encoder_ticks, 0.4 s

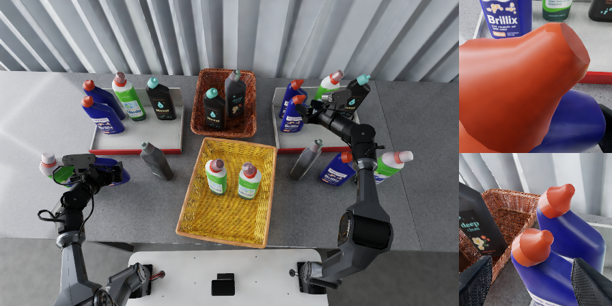R joints -14 103 -87 65 45 -65, 508 -279 222, 79 49 -38, 41 -87 -26, 63. L joints 25 71 -49 -35 32 45, 330 381 151, 77 4 -64, 5 -100 -1, 86. Camera -4 -8 926, 44 -1 -90, -2 -100 1
1884,3217,1057,2792,2562,1312,63,2335,2854,1495,1652,2408,2563,86

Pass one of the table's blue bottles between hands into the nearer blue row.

1863,3180,1060,2801,2640,1294,67,2253,2912,1330,1743,2453,2456,46
